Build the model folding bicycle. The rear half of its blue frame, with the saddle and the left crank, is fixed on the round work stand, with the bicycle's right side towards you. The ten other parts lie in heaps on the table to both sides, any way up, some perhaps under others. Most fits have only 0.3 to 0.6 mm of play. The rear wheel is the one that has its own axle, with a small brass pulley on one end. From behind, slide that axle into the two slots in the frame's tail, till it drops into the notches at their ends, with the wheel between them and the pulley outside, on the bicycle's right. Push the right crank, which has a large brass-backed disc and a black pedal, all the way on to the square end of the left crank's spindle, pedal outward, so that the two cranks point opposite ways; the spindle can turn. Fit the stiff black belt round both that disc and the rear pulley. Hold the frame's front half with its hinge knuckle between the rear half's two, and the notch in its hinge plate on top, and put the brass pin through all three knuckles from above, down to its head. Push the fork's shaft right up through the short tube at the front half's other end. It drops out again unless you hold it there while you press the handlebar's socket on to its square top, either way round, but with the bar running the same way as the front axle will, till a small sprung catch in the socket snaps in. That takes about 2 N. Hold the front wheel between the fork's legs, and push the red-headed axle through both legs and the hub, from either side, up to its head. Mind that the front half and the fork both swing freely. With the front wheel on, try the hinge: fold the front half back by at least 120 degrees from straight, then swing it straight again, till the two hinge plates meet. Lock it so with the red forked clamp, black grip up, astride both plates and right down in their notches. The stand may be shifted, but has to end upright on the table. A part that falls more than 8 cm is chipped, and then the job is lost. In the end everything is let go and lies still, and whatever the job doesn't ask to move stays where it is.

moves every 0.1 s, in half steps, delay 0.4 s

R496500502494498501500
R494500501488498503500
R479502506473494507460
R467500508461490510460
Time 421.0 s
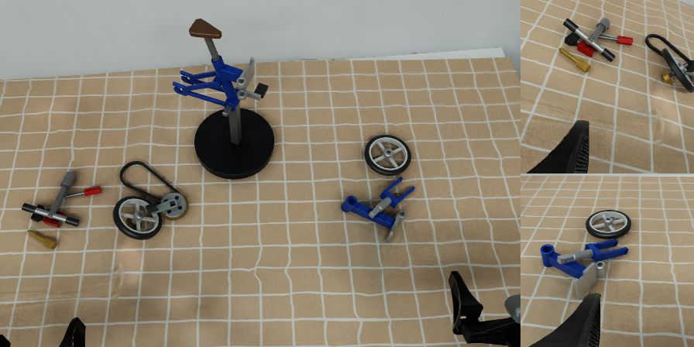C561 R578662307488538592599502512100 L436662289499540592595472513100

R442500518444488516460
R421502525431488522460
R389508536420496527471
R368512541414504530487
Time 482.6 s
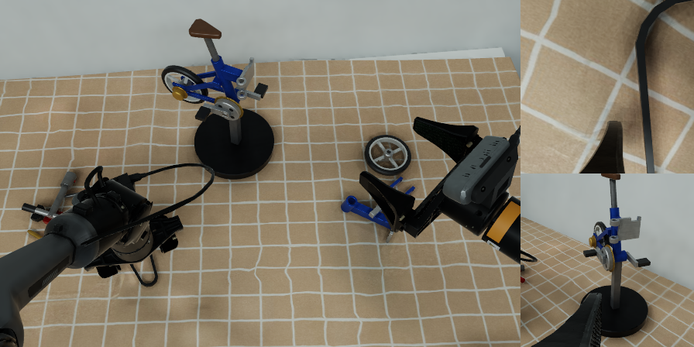C561 R542632336431516570571496571099 L456692324489599512589504545067

L500466498486500478500
L502476498492502485500
L502484498495500491500
L504488500
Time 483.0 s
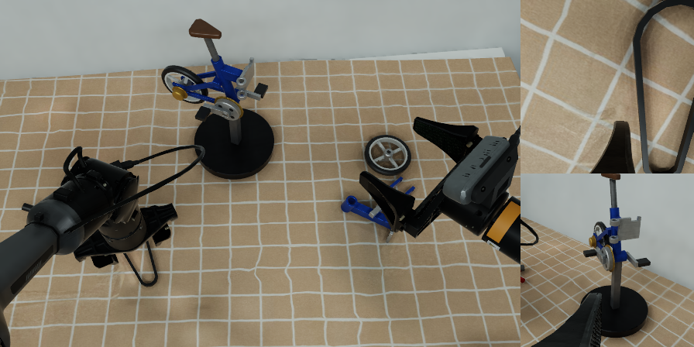C561 R542632336431516570571496571099 L456685324495600506589502545060

L502488500
L502490500
L502492500
L502492500
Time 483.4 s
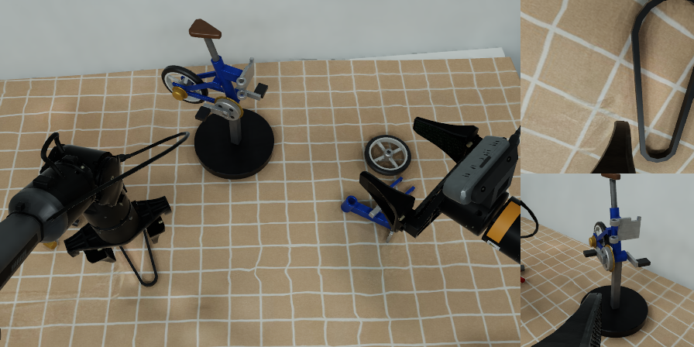C561 R542632336431516570571496571099 L455683324501600501589499545060

L502494500
L500496500
hold
hold
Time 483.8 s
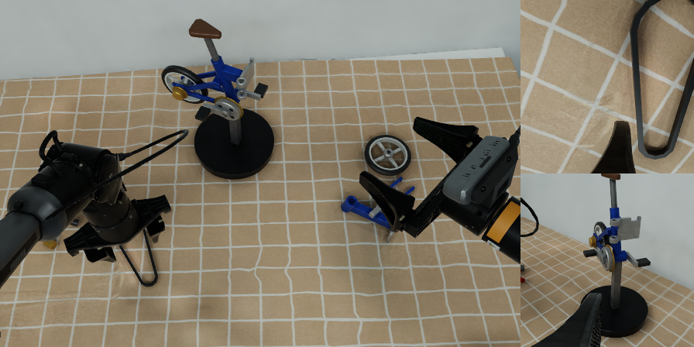C561 R542632336431516570571496571099 L456682324502600501589498545060

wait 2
L502514500
L502528500500500504500
L502540500
L500548498
L500550498
L500544498
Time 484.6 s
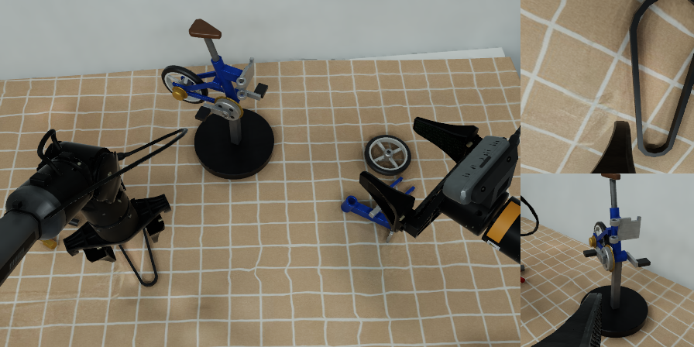C561 R542632336431516570571496571099 L456682324502600500589498545060

L500534498
L500532498
L500532496
L500534496
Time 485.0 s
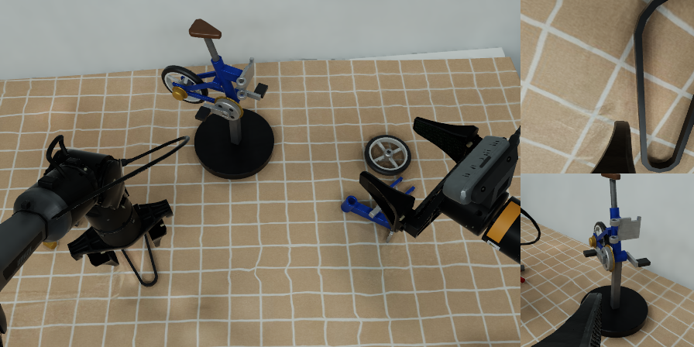C561 R542632336431516570571496571099 L456687324502600500589498546060

L500534496
L500528496
L500522496
L500518496
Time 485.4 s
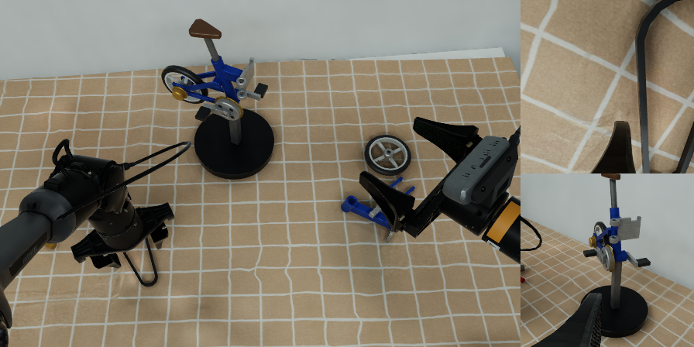C561 R542632336431516570571496571099 L456690324502600500589498546060

L499516494
L499516494
L499516494
L500512496
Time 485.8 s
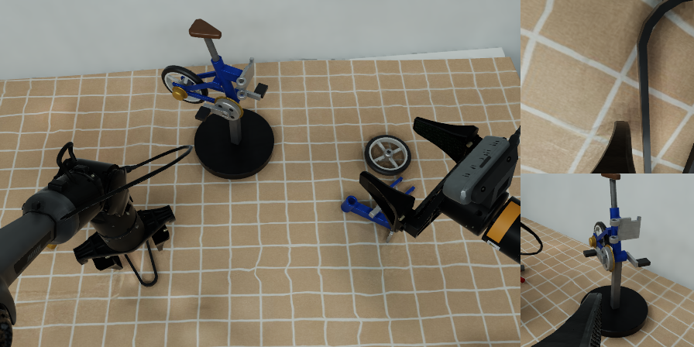C561 R542632336431516570571496571099 L456691324502600500589498546060

L500508498
hold
hold
hold
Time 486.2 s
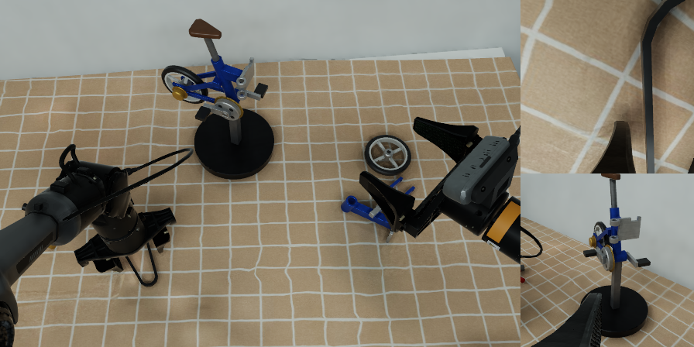C561 R542632336431516570571496571099 L456693324501600500589499546060

hold
L500500500500502500460
L500500500500502500460
L500500500500500500460
L500500500500502500461
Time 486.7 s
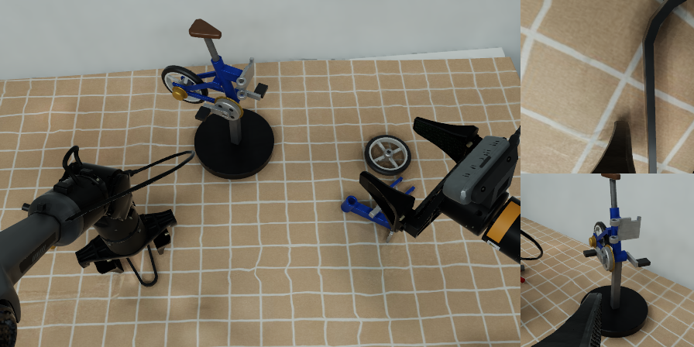C561 R542632336431516570571496571099 L456693324501600500589499546060

L500500500500502500461
L500500500500500500461
L500488500
L498478500
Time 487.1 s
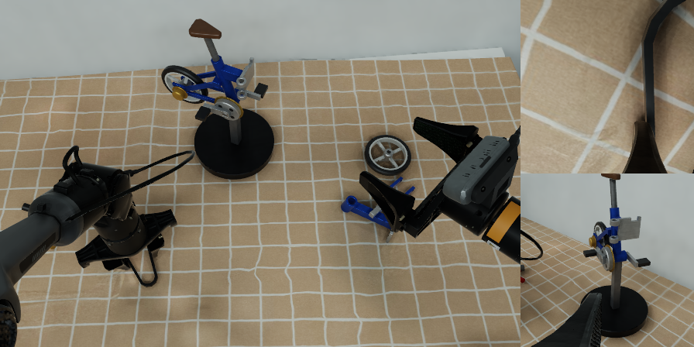C561 R542632336431516570571496571099 L456693324501600500589499546039

L498458500
L500440502
L500436504
L500442502
L500460502
L500474502
L500482502
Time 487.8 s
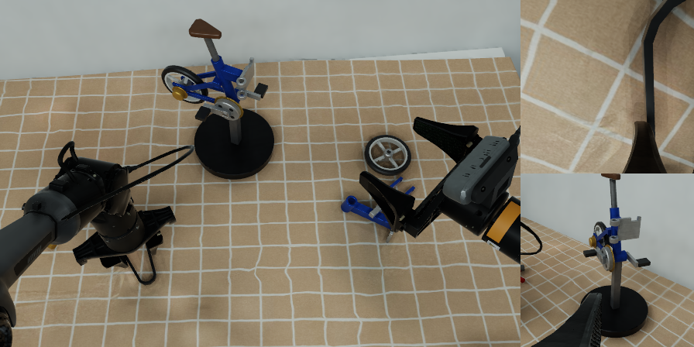C561 R542632336431516570571496571099 L456689324501600499589500546039

L500482502
L500482502
L500482502
L500486502
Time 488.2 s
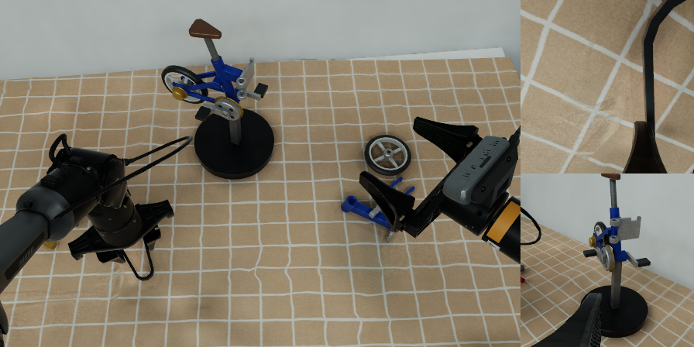C561 R542632336431516570571496571099 L456685324501600499589500545039

L500492502
hold
hold
hold
